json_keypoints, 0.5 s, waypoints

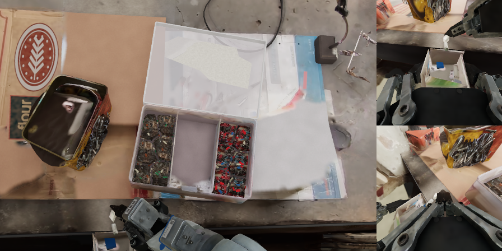R 413 80 10, 40 68 -61, 86 -52 -1, 0. L 345 79 -21, 82 20 -54, 21 -98 -4, 83. Camera 292 2 849, 33 -8 -94, -1 -100 8
{"right": {"points": [364.3, -1.1, 83.1, 404.3, 85.6, 9.7, 421.4, 75.2, 9.5]}, "left": {"points": [247.1, 54.4, 43.7, 356.0, 28.6, -23.4, 334.1, 128.7, -19.0]}}

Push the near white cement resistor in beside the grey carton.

{"right": {"points": [367.1, -7.2, 81.9, 394.6, 84.1, 8.3, 413.0, 76.4, 8.3]}, "left": {"points": [247.1, 54.5, 43.6, 355.3, 31.8, -23.4, 334.7, 125.7, -19.2]}}
